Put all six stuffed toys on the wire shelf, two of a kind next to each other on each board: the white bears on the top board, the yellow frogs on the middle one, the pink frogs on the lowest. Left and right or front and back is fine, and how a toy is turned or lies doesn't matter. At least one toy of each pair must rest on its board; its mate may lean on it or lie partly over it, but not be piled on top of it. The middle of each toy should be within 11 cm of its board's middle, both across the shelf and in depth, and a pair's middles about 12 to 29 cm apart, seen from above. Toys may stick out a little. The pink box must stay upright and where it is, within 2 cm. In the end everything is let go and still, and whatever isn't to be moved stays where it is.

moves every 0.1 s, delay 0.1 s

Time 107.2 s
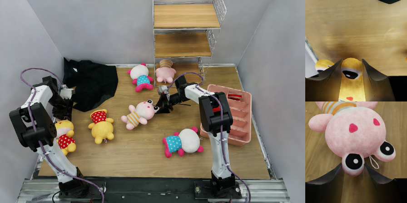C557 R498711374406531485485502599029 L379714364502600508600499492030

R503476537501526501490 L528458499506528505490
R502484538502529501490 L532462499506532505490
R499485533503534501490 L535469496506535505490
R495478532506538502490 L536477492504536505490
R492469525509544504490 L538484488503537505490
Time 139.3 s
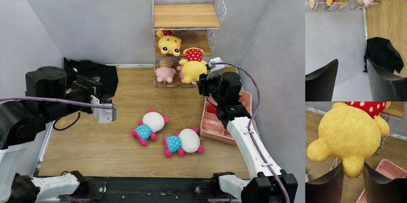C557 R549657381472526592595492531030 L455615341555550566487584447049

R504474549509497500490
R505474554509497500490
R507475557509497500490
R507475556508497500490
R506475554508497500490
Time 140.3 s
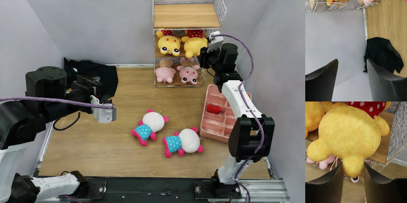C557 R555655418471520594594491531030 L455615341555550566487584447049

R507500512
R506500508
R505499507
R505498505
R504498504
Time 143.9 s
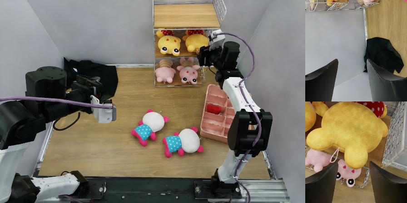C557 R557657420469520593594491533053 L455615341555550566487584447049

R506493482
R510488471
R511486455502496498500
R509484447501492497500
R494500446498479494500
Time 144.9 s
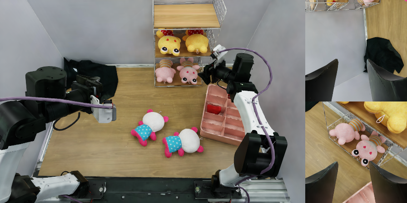C557 R551662391436532570569484571053 L455615341555550566487584447049

R439576443486446494500
R434569440488445496500
R435561437491447499500
R439557436491450501500
R449548441492457502500
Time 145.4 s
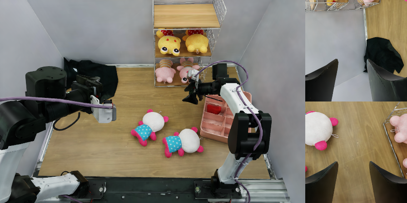C557 R530690375413547515513492599053 L455615341555550566487584447049

R458538447492464503500
R473520461494475504500
R483507473495484505500
R490499482495491505500
R492496488494495505500
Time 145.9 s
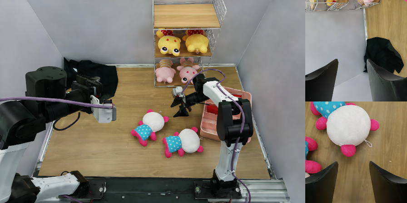C557 R520701364413548487482494598053 L455615341555550566487584447049

R492497490493497504500
R492498491492498504500
R492498491492498504500
R492498491492498504500
R493499491493499503500
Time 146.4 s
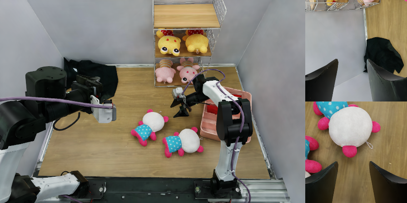C557 R519701363413547485480494598053 L455615341555550566487584447049

R496498492494499502500
R498497494496500501500
R500498497
hold
hold
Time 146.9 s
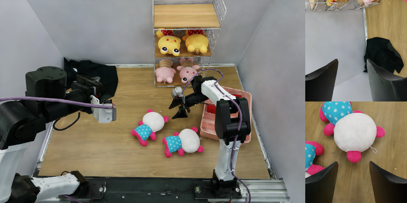C557 R518701361412544482479499598053 L455615341555550566487584447049

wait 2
R500504501
R499508501
R494521500500498500500
R490533500500497500500
R487540497499496500500
R485539496500497500500
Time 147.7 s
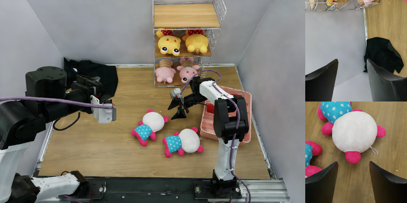C557 R516707361412544479477500597053 L455615341555550566487584447050

R485531495
R485524496
R488518498
R491514499
R495509500
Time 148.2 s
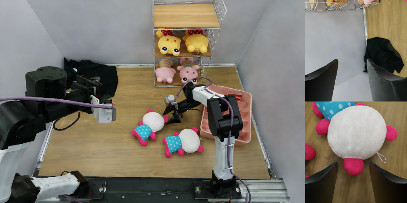C557 R510715360413544478474498597053 L455615341555550566487584447050

R498508499
R499506497
R500506496
R500506495
R500506495
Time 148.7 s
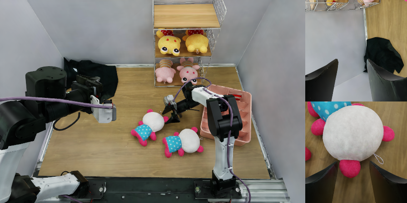C557 R510715361413544479475497597053 L455615341555550566487584447050

R500505496498500500495
R500502498499500500495
R500501499500500500490
R500501500500500500490
R500501499500500500490
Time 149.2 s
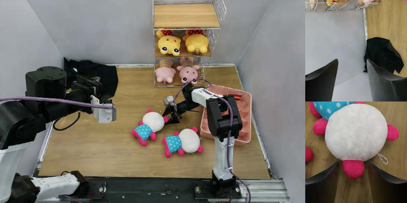C557 R510716360413544478475499597042 L455615341555550566487584447050

R500500500500500500490
R500500500500500500490
R500500500500500500490
R500500500500500500490
R500500500500500500490
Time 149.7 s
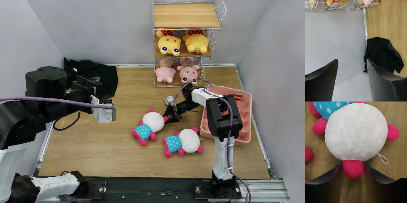C557 R510716360413544478475499597033 L455615341555550566487584447050

R500500500500500500490
R500500500500500500505
hold
hold
hold
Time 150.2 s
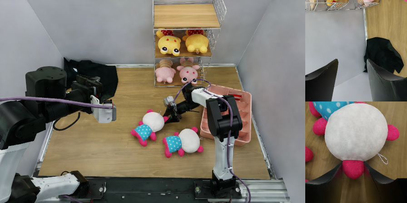C557 R510716360413544478475499597032 L455615341555550566487584447050

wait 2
R500497500500500500490
R500494500
R500482500
R501470501501502500490
R503453504502508500490
R506436508504514500490
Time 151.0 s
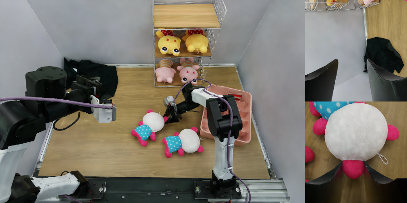C557 R510715359413543478477502597031 L455615341555550566487584447050

R511422512507522500490
R515419515508529500490
R519421519508536501490
R522423524509541501490
R525421529510547502490
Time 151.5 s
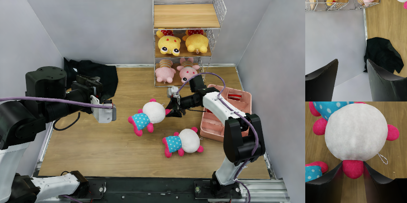C557 R512687357410542506505495600030 L455615341555550566487584447050

R525417532511551504490
R526415531512554507490
R526415530513556509490
R525418526513556511490
R528419524514556513490
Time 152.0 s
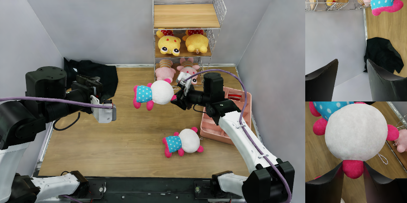C557 R518660360425535555555487583030 L455615341555550566487584447050

R533420524515557514490
R538416524517558515490
R542409522520558515490
R546403519522559516490
R551402516523560517490
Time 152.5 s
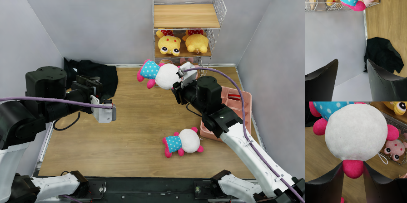C557 R520642363460524588589487544030 L455615341555550566487584447050

R553406514522561518490
R553415519520562519490
R553423521518563519490
R551436528517560519490
R548445531516556518490
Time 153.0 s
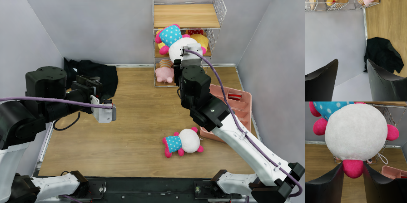C557 R527619374519505598598496481030 L455615341555550566487584447050

R543459539514544516490
R539469546512533513490
R538476552511524511490
R534478555510517509490
R526477553510512508490
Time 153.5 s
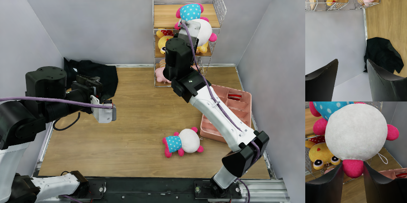C557 R533617394545503589589503455030 L455615341555550566487584447050

R520478550509508507490
R517480541508506505490
R517482533506505504490
R519483523505505503490
R520482518505505503490
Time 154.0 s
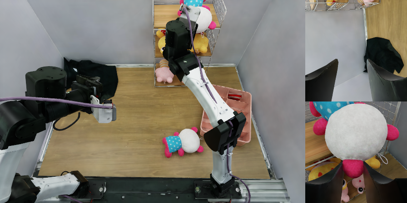C557 R534616413547501588588508453030 L455615341555550566487584447050

R523488512505505503490
R526491507504506502490
R527494504504506502490
R527496503504507502490
R526496502504507502490
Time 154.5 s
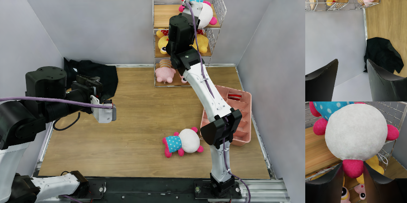C557 R536617418546500589589509454030 L455615341555550566487584447050

R525495499503507502490
R524495496502507501490
R523495495501507501490
R523495494501507501490
R522495494500507501490
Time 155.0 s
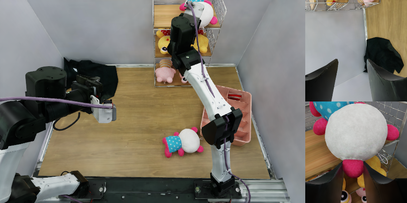C557 R537617419545498589589511455030 L455615341555550566487584447050

R522495494500508501490
R521495494500507500490
R517495494500506500490
R513495493500506500490
R508496494500504500490
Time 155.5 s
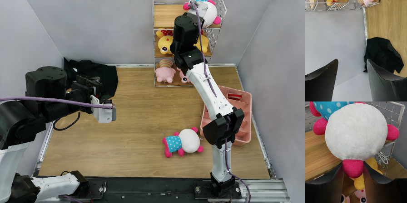C557 R542616419549499587587511452030 L455615341555550566487584447050

R503496495
R500496497
R499496498
R498496499
R497496500
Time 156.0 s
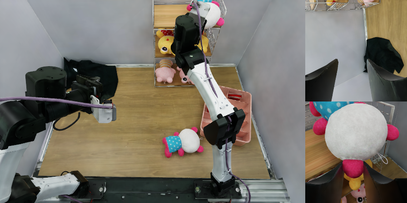C557 R543616418551499586585511449030 L455615341555550566487584447050

R497496500
R497496500
R497496500
R497496500
R497496500
R498496500
R499497500
R499497500
R499497501
R499497501
R499498501
R499498500501500500524
R499498500501500500524
R500498500501500500520
hold
